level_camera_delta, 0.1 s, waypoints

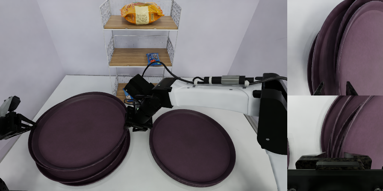R -50 476 346, -48 87 8, -88 -48 -6, 38. L -415 451 330, 37 75 55, 87 -48 7, 29. Camera 589, 1 66 75, 100 -1 0

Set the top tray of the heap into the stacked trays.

R487485512506501509501 L499501497498499499501
